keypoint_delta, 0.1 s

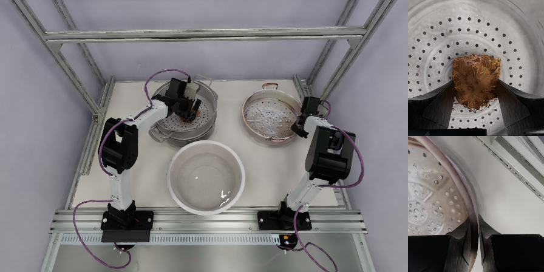R 420 901 552, 35 82 46, 71 8 -70, 8. L -89 844 626, 36 76 55, 84 0 -55, 65. Camera 953, -2 86 51, 100 2 0

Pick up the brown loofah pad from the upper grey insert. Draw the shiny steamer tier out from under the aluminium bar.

R500501471505500495493499506 L491483501467500522535500478
